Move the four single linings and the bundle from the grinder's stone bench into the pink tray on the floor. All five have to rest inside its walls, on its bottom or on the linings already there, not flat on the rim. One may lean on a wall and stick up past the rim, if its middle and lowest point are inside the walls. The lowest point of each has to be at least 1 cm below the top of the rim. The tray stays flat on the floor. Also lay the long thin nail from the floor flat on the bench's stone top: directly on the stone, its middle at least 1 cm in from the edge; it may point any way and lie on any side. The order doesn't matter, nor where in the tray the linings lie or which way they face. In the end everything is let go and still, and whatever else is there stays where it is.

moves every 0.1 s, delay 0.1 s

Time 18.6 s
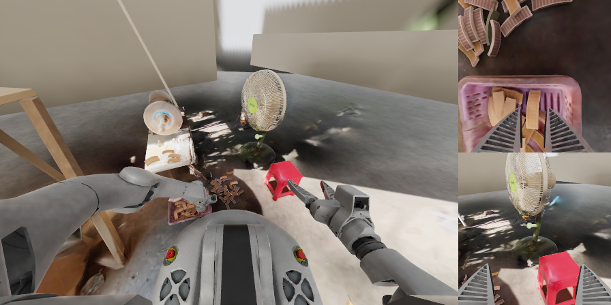C542 R576609324502535594600502497119e549565165 L455731355492595529522530407033e439571306 E500542

L503426494495498501500
L505425499493497501500e474454510
L508424505491496501500e485454510
L504427502488496501500
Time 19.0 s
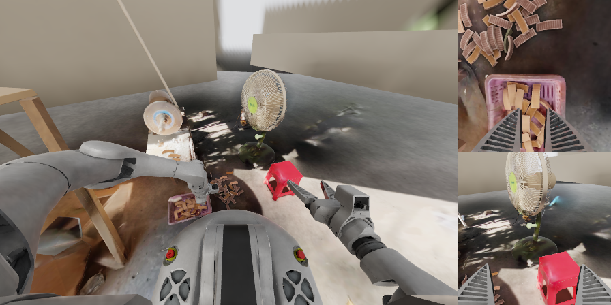C542 R576609324502535594600502497119e549565165 L459702352491598520525522406033e425552311 E500542

L503425505490496501500
L501423507493496501500
L495424502495497500500
L488424500496497500500
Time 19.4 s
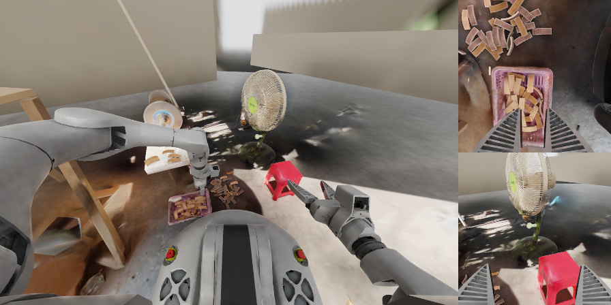C542 R576609323502535594600502497119e549565165 L460672351490599505530508405033e423533314 E500542

L482425498498497500500
L479426497499497500500
L475428495499497500500e483441478
L474427496500497500500e486440474
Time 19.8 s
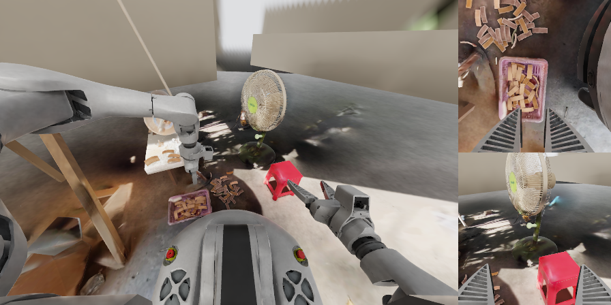C542 R576609324502535594600502497119e549565165 L454644349490599500534503406033e416512308 E500542

L470428508502495498500
L460435512502493498500
L449451519502490497500
L442464525502488496500
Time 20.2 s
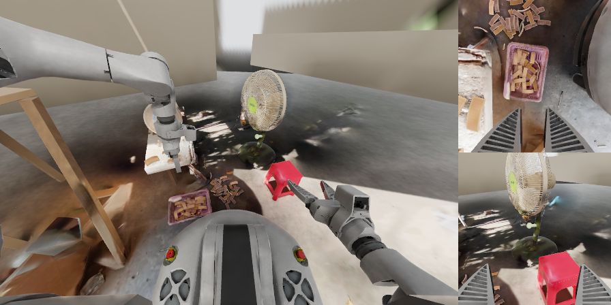C542 R576609323502535594600502497119e549565165 L438619350491600498542502409033e409494297 E500542

L438480529503486496500
L438490532503486496500
L445498526502488496500e496505499
L453500522502490496500
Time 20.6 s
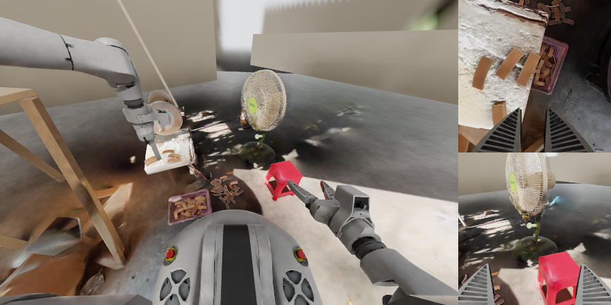C542 R576609324502535594600502497119e549565165 L414612361497600500558502419033e404491291 E500542

L466500516501492497500
L472503511500494499500
L486503504
L496503500
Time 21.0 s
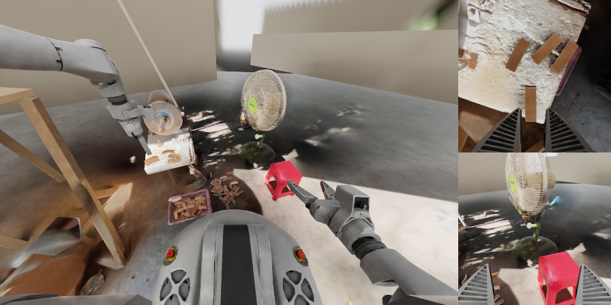C542 R576609324502535594600502497119e549565165 L401611368500600502566502425033e404493293 E500542

L499502498
L499502498
L499502499
hold
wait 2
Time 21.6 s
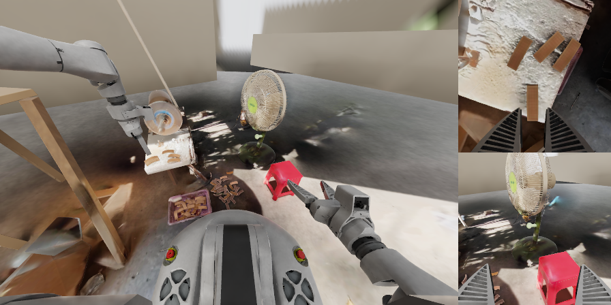C542 R576609324502535594600502497119e549565165 L400612368500600501566501425033e404494293 E500542

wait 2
L499508501500500500514
L499517503500500500514
L500520503500500499508
L502520501
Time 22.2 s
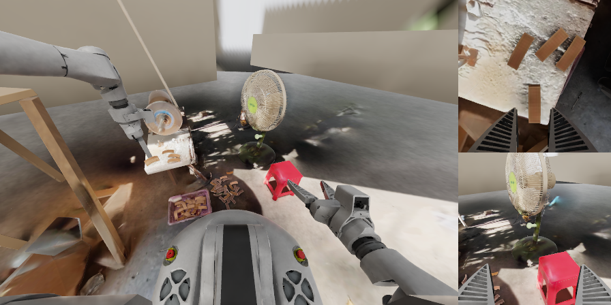C542 R576609323502535594600502497119e549565165 L399616368499600501566501425045e404496294 E500542

L502517500
L502516500
L502514500
L502513500
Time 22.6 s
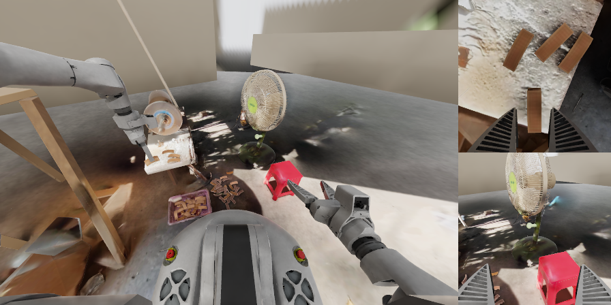C542 R576609323502535594600502497119e549565165 L399623368500600501566501425046e404499296 E500542

L502509501
L502507501
L502505501
L502504501
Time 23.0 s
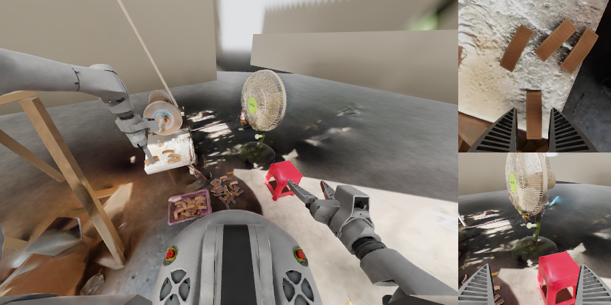C542 R576609324502535594600502497119e549565165 L399626368500600501566501425046e404501297 E500542

L502502501
L502500501
L502499501
L502499501
L502499501
L502499502
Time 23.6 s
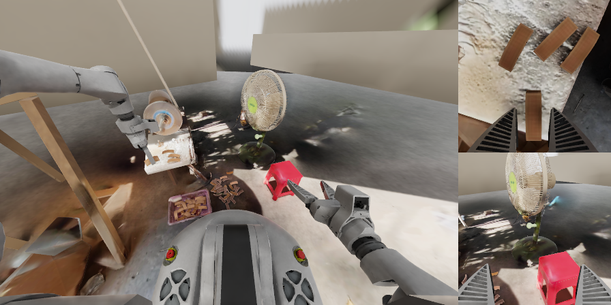C542 R576609324502535594600502497119e549565165 L399627368500600501566501425046e404502297 E500542

L501500501
hold
hold
hold
L500500500500500500460
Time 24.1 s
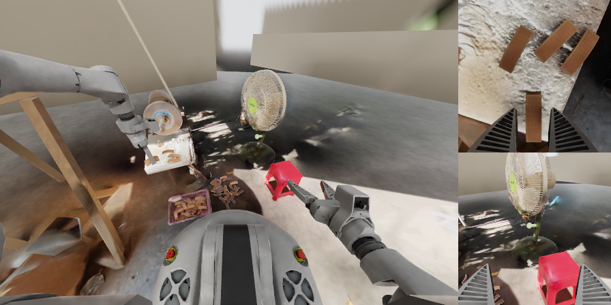C542 R576609323502535594600502497119e549565165 L400627368500600501566501425046e404502297 E500542

L500500500500500500460
L500500500500500500473
L500500500500500500479
L500500500500500500479
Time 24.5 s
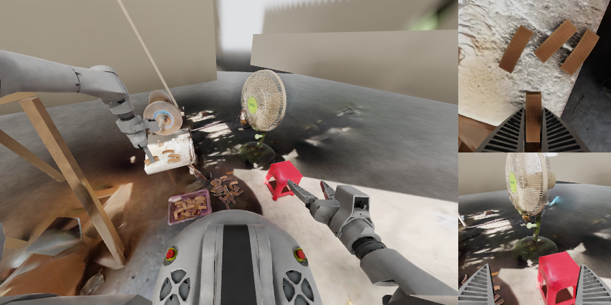C542 R576609323502535594600502497119e549565165 L400627368500600501566501425022e404501297 E500542

L500500500500500500479
L501486499
L502473498
L518471484502505500490
L535475471503510499490
L547485463504512497490
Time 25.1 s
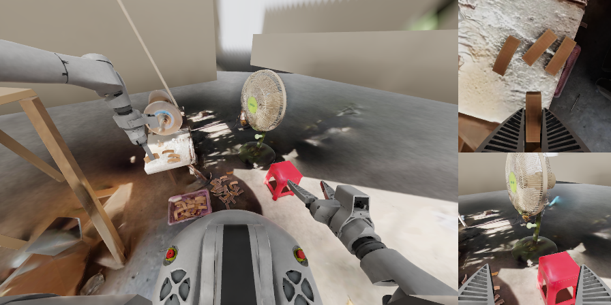C542 R576609323502535594600502497119e549565165 L406619364501600502562501421022e401497291 E500542

L550495461505513497490
L551513461504513497490
L550526466504512498490e483520486
L540545477502509499490e492525505
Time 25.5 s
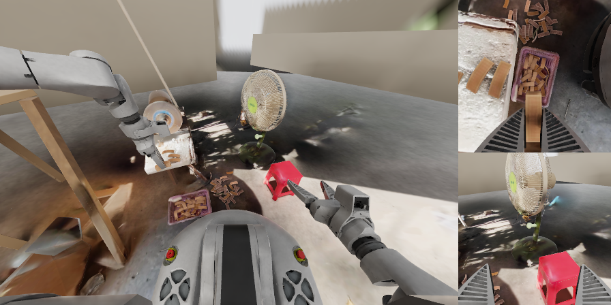C542 R576609323502535594600502497119e549565165 L426619350506599509546506411022e392497280 E500542

L528563482500506499490
L521571490499505500490
L519571496499504500490
L515573499499504501490
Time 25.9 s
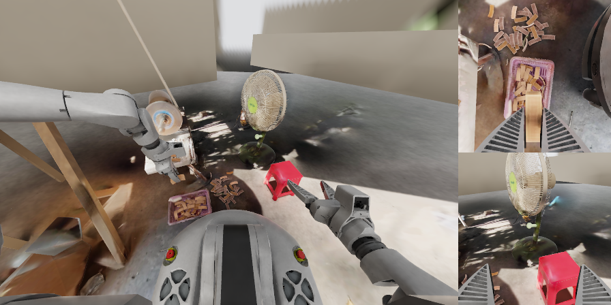C542 R576609324502535594600502497119e549565165 L438642347508599512538508408022e392507286 E500542

L515573498499504502490
L514573499501504503490e518547529
L512573500503504504490e518553524
L505578496505504507490
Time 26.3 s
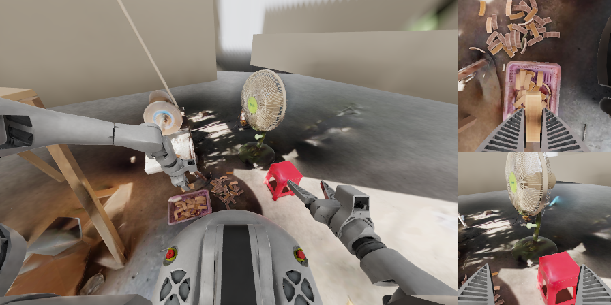C542 R576609324502535594600502497119e549565165 L443669351506599516533513407022e400523299 E500542

L504576501508504509490
L503574505509504510490
L502574505509504510490
L501571507507504507490e535564502
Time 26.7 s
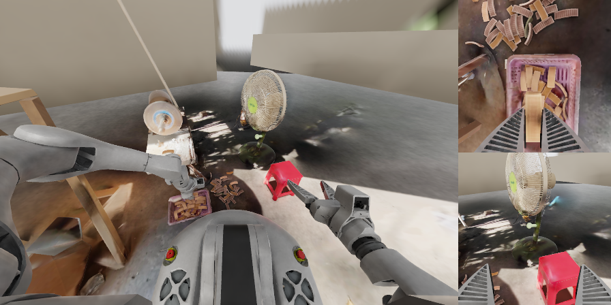C542 R576609324502535594600502497119e549565165 L443697356494595530527530409022e412544306 E500542

L501568509505503505490e536561496
L496562505501501504490
L498554505500501502490
L501541509
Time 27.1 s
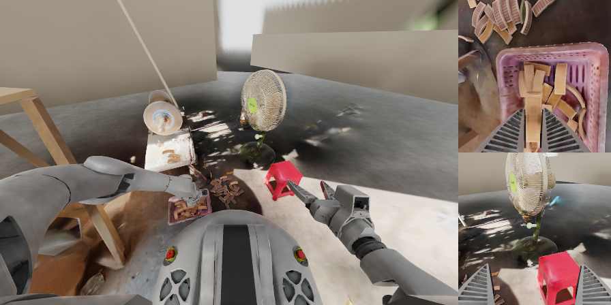C542 R576609324502535594600502497119e549565165 L441722362488592537522539410022e426566306 E500542

L501535507
L501525505
L502518503
L503510501
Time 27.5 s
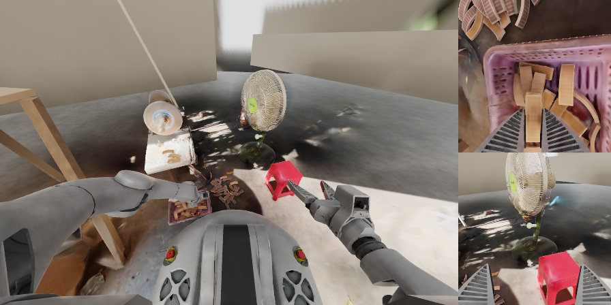C542 R576609324502535594600502497119e549565165 L440734366488592537522539411022e438576303 E500542

L503504499
L502502498
hold
hold
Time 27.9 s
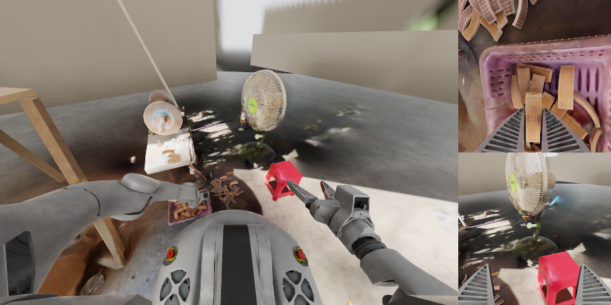C542 R576609324502535594600502497119e549565165 L441736366488592537522539410022e441578302 E500542

hold
hold
hold
L500500500500500500514
L500500500500500500514
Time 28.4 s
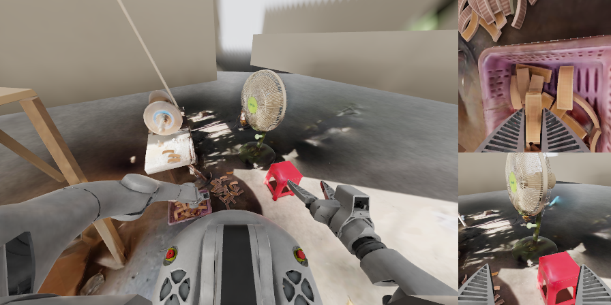C542 R576609324502535594600502497119e549565165 L441736366488592537521539410022e441578302 E500542

L500500500500500500512
hold
hold
hold
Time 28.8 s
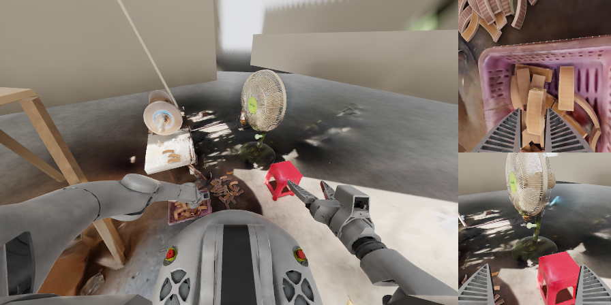C542 R576609324502535594600502497119e549565165 L441736366488592537521539410033e440577302 E500542

hold
L502486494
L504473487
L500452481498500500500
L499438476
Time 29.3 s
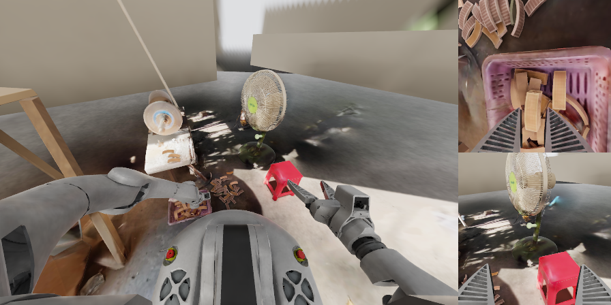C542 R576609324502535594600502497119e549565165 L444728361490593536521538410033e432570304 E500542

L496428480494501499500
L492427480490501498500
L489423489489501497500e458442493
L488423491488502497500e464443488
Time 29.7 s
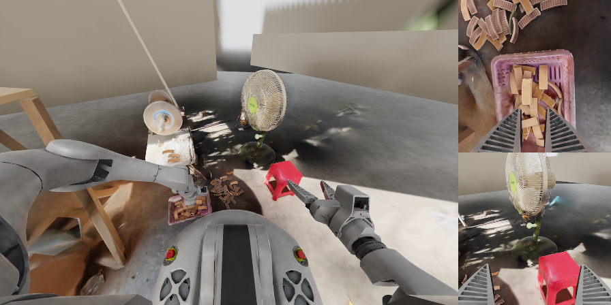C542 R576609323502535594600502497119e549565165 L445701351493596525519526405033e413548306 E500542

L486424492489502498500
L488423496491502498500
L490421502495502498500
L491421504498501499500
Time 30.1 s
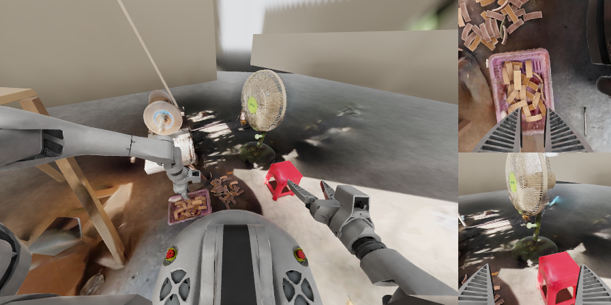C542 R576610323502535594600502497119e549565165 L441672345498600509516509402033e402527301 E500542

L492421504499501500500e481460474
L492422505e483465472
L490425504500501500500
L489425507
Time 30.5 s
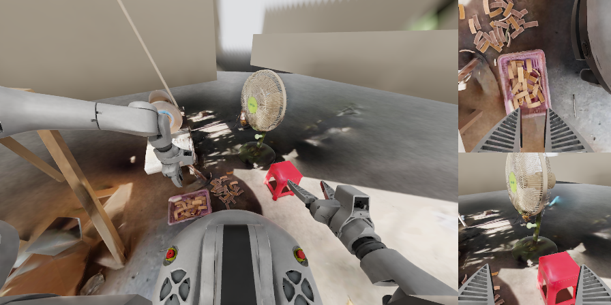C542 R576609323502535594600502497119e549565165 L438641344499600505514505401033e396510292 E500542

L484432525502502500500
L478441539503502500500
L475462545504501500500
L476481545504501501500
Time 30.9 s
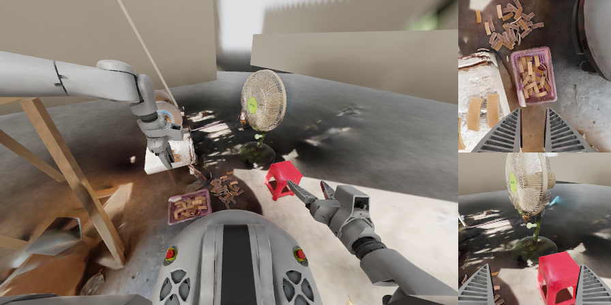C542 R576609323502535594600502497119e549565165 L431616354499600507511507401033e395499286 E500542

L481495534
L486501526501501501500
L493502513
L498501503e504496503
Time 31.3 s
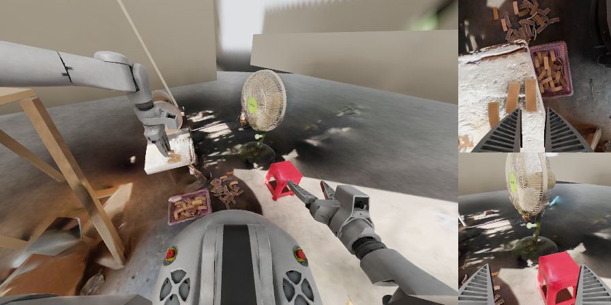C542 R576609323502535594600502497119e549565165 L424613368498599511510511401033e398498288 E500542

Le503495501
L501498502
hold
hold
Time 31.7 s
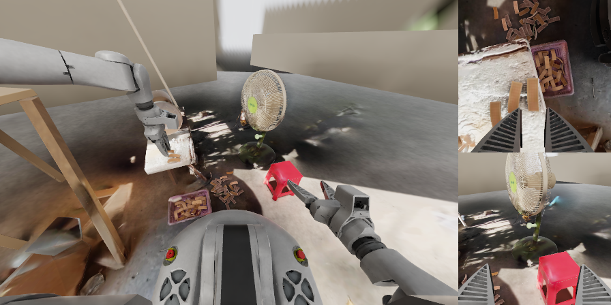C542 R576609323502535594600502497119e549565165 L424613368497599511509511401033e399497289 E500542

hold
L500515500
L500528501500498500500
L500530499
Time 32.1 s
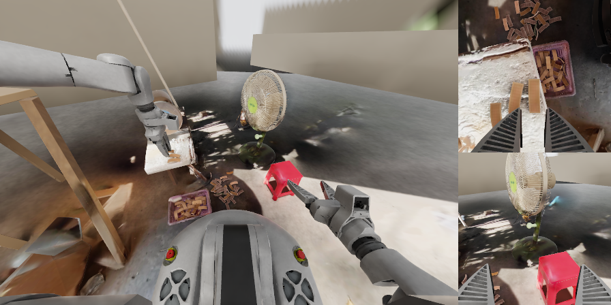C542 R576609323502535594600502497119e549565165 L424616369497599511510512401033e399498290 E500542

L499524500
L499516501
L500512500
L501509501
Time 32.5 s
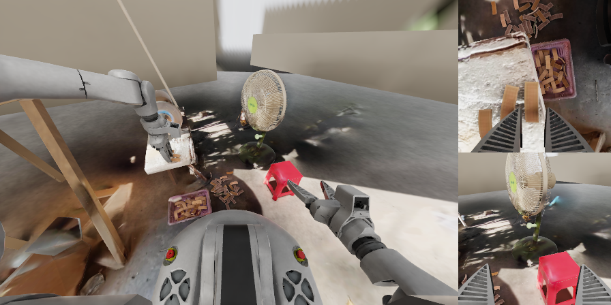C542 R576609323502535594600502497119e549565165 L423625369497599511511511401033e399502293 E500542

L501508501
L501506501
L501505500
L501503500e503496502
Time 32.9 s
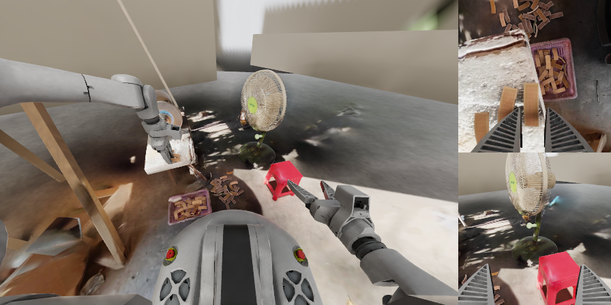C542 R576609323502535594600502497119e549565165 L423628369497599511511511401033e400503294 E500542

L501502500e504496502
L501498503
L501499502
hold
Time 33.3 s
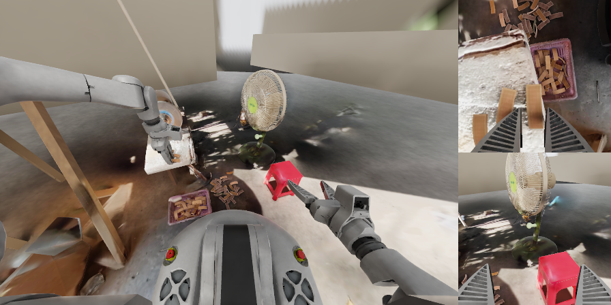C542 R576609323502535594600502497119e549565165 L424629369497599510511511401033e401502294 E500542

hold
hold
L500500500500500500467
L500500500500500500467
L500500500500500500481
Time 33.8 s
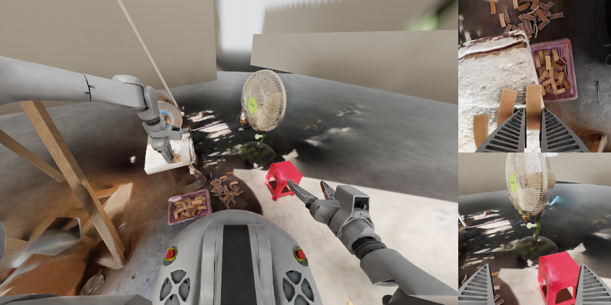C542 R576609323502535594600502497119e549565165 L424629369497599511511511401020e401502294 E500542

L500500500500500500481
L500500500500500500481
L501486498
L502472497
L519471482499498497490
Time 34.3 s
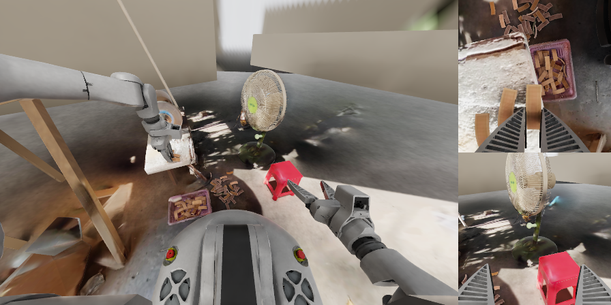C542 R576609323502535594600502497119e549565165 L424625369498599510511510401020e400501293 E500542

L534476466498496494490
L543494457498496493490
L544510457499495493490
L531538467499496495490
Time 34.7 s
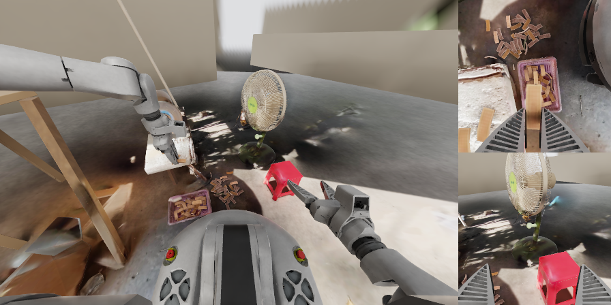C542 R576609323502535594600502497119e549565165 L439619356506599508516507402020e397499288 E500542

L516560479499498498490
L508572486499498500490e499543518
L504574492e502546520
L499580489498499501490
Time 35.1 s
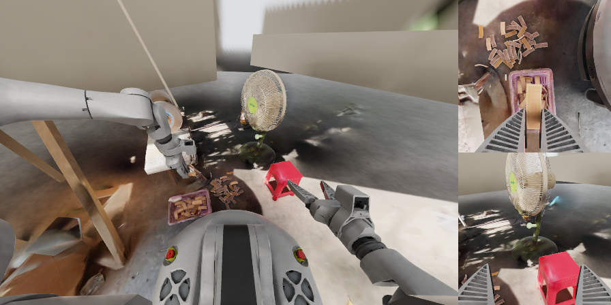C542 R576609324502535594600502497119e549565165 L447641351509599511520509402020e396510291 E500542

L501577493500499501490
L499575494501499502490
L496574492501499503490
L491573491502499505490e511552508
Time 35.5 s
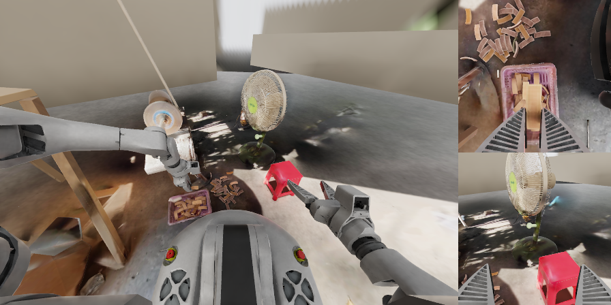C542 R576609324502535594600502497119e549565165 L445671350506599513522512403019e399528298 E500542

L487573491503499506490e512555504
L479578483503498507490
L481574487504498507490
L486570494503499506490
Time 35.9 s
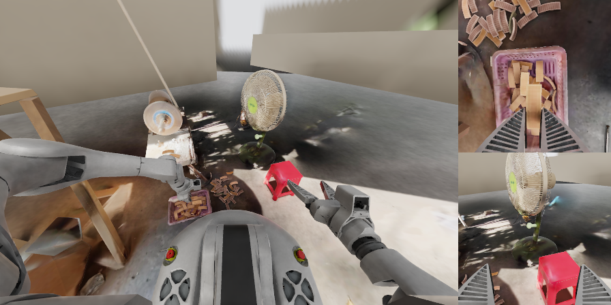C542 R576609324502535594600502497119e549565165 L439699350497598520523520405019e406548301 E500542

L489569498502500504490
L494561502
L497554503
L500544504e531537494
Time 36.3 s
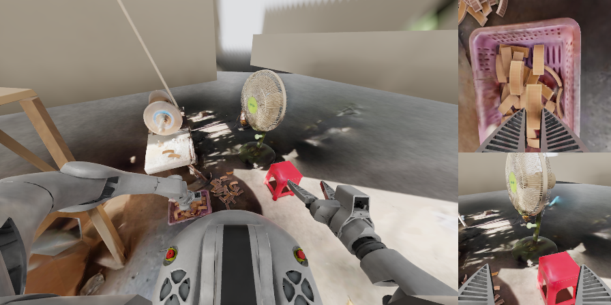C542 R576609324502535594600502497119e549565165 L433724351492597524523525406019e417565302 E500542

L501537503e531533493
L500529496
L502520499
L502510500
